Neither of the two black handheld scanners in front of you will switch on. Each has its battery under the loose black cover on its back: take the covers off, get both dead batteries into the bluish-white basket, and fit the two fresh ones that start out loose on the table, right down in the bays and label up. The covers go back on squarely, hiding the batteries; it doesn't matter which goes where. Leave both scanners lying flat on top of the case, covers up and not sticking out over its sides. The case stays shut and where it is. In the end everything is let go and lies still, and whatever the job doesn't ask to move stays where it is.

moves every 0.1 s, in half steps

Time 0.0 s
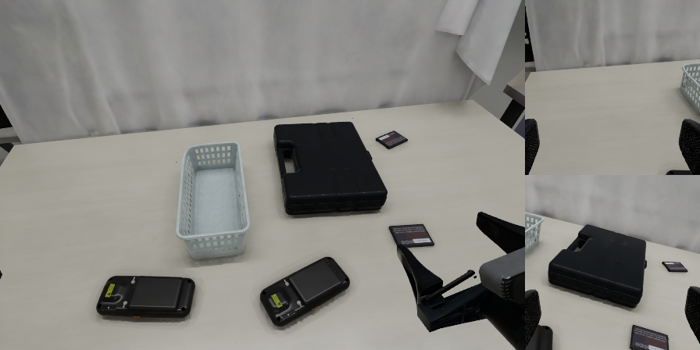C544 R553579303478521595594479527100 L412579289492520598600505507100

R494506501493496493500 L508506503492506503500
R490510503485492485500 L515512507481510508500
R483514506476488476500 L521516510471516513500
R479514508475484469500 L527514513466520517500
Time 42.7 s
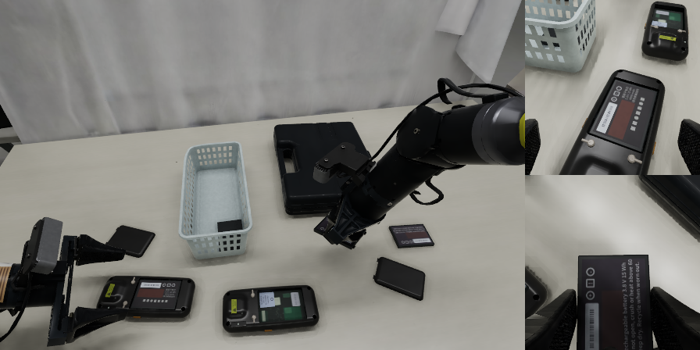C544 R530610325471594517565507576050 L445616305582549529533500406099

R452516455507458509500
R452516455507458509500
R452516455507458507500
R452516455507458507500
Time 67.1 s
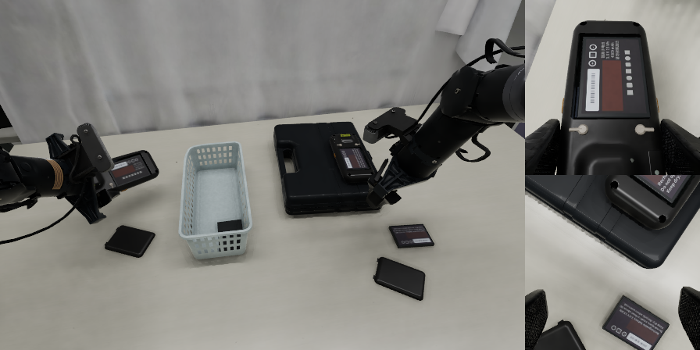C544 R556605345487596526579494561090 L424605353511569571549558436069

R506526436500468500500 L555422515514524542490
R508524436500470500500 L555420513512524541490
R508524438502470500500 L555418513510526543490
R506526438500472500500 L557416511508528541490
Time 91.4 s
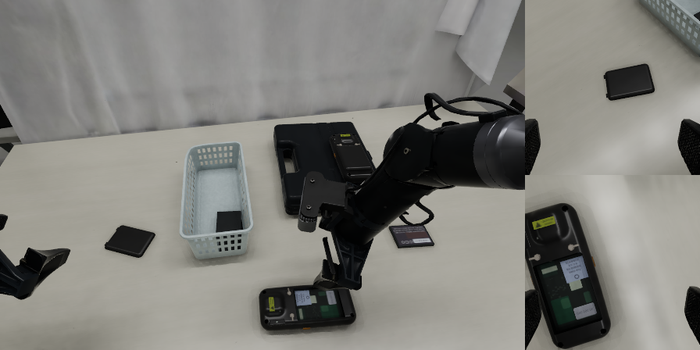C544 R522609312467594509519497598099 L422590307514569571590521462099

R479520466500474504500
R483520470500478502500
R483522472498482502500
R485522472498482502500
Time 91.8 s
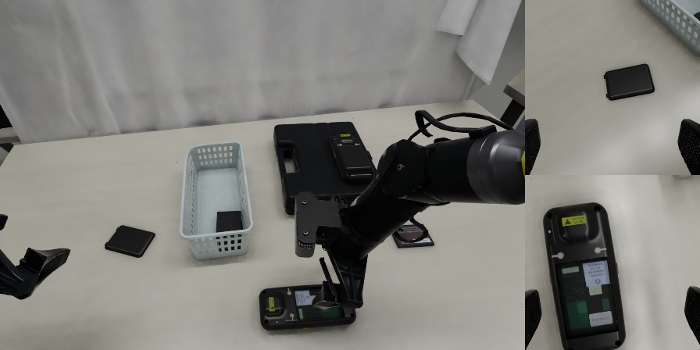C544 R519612308466594506507496600099 L422590307514569571590521462099

R486522477496484502500
R488518481496488500500
R490518483496490500500
R490516483496490500500
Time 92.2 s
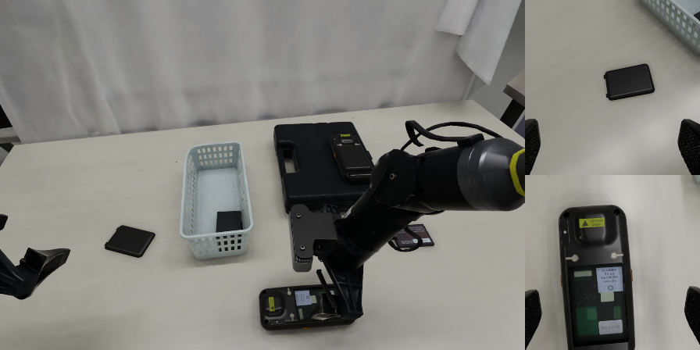C544 R518614305466594502498497600099 L422590307514569571590521462099

R492518483496490500500
R492518483496490502500
R493514485496494502500
R495510489
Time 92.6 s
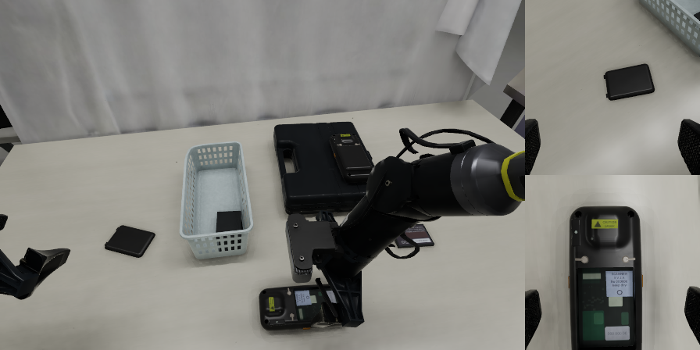C544 R517616303466594500493497600099 L422590307514569571590521462099

R495506493
R496506496
R496506496
R496506496
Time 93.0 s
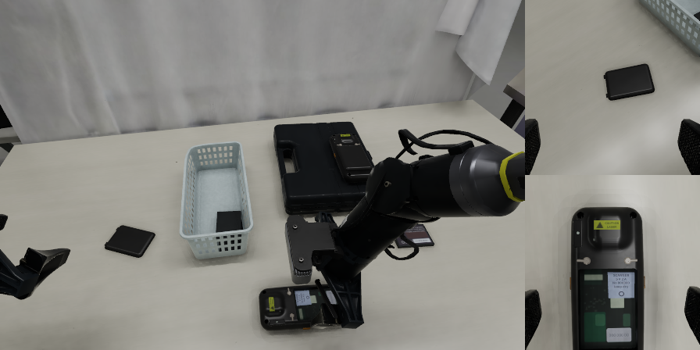C544 R517616302465594500493498600099 L422590307514569571590521462099

R496504498
hold
hold
hold
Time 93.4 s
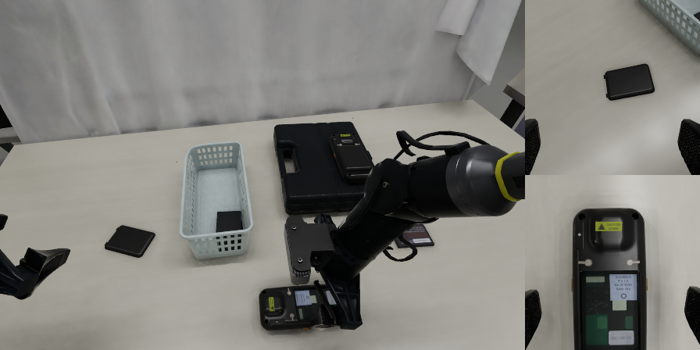C544 R517617302465594499493499600099 L422590307514569571590521462099

hold
R502512500500500500489
R502524500500502500489
R502536498500500500494
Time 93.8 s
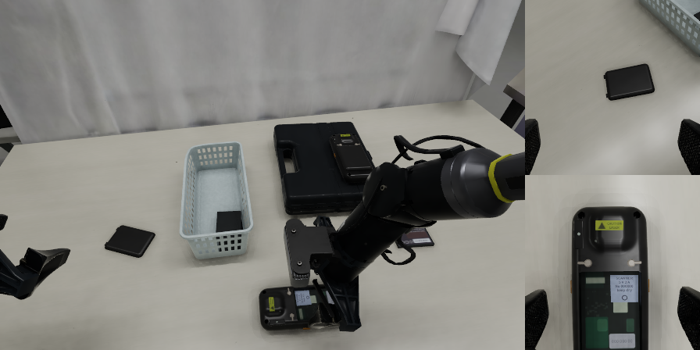C544 R517619302465594499493499600089 L422590307514569571590521462099

R502538496
R500532496
R500526498
R500524498
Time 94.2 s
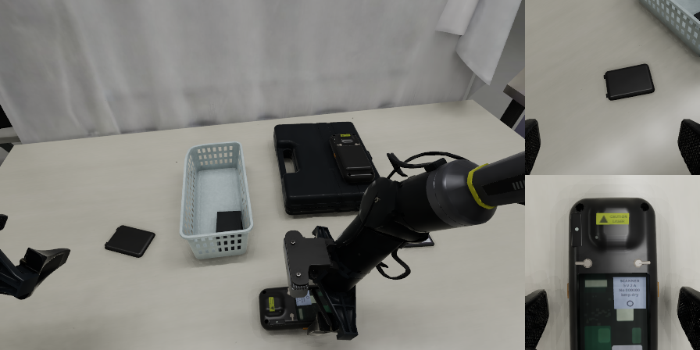C544 R517624301465594498493499600089 L422590307514569571590521462099

R502522498
R502516498
R502514498
R502516500
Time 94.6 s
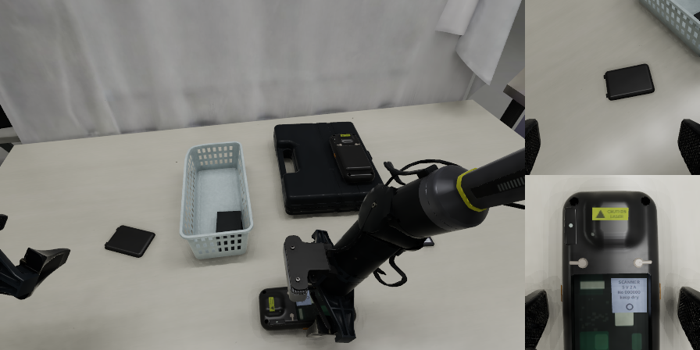C544 R517627302465594499493498600089 L422590307514569571590521462099

R502518498
R502514498
R502508498
R502502498
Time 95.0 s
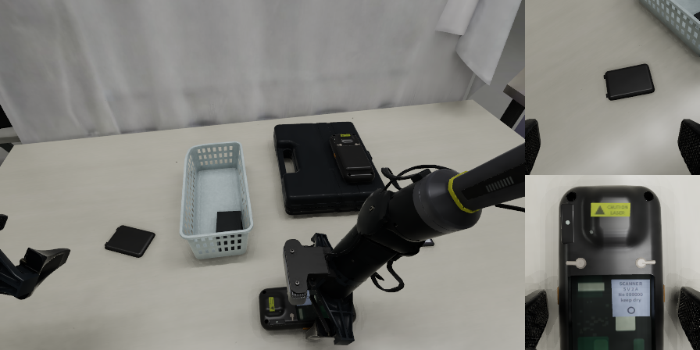C544 R517629302465594499493498600089 L422590307514569571590521462099

R502502498
hold
R502502498500500498469
R502500498500500498469
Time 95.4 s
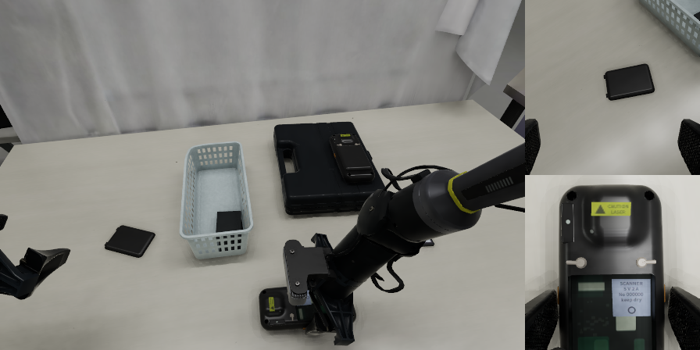C544 R517629302465594499493498600072 L422590307514569571590521462099

R500500498500500500483
R500500500500500500489
R500500500500500500489
R500500500498500500489
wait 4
R500468504500502500490
R501436508502504502490
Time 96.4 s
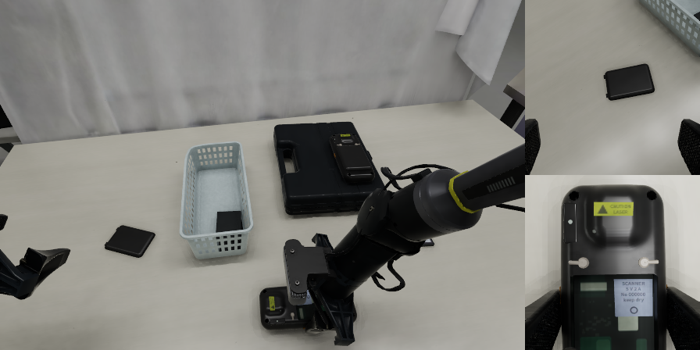C544 R517628301466594499494499600069 L422590307514569571590521462099

R502414538506518505490
R501406572511532507490
R503410599513546509490
R504414609513550509490
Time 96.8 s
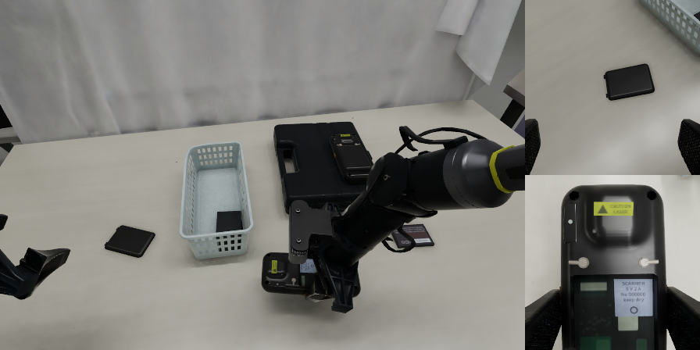C544 R518616311465593508511496599069 L422590307514569571590521462099

R505416613513550511490
R507414613513550511490
R506422601511544509490
R506432589509538509490
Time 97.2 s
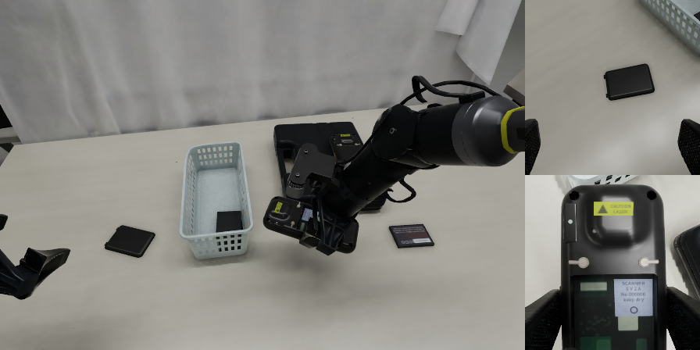C544 R519605328465591522536492593069 L422590307514569571590521462099

R505446577507534507490
R505456571505532507490
R505460573503534506490
R507462575501536506490
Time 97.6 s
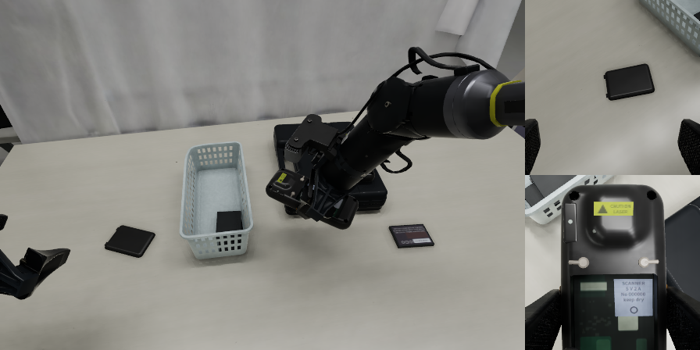C544 R519600338468591527552493585069 L422590307514569571590521462099

R507470577499540506490
R507476577497542506490
R505486575496544504490
R505492573494546503490
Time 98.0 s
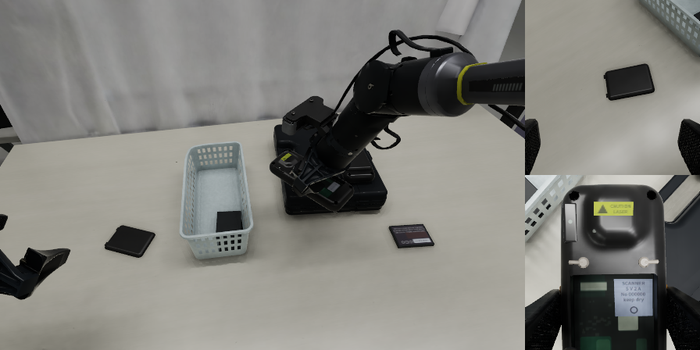C544 R520600347473592529567497574069 L422590307514569571590521462099

R505496573496548504490
R505496573496548502490
R503496573498548502490
R503496573500548502490
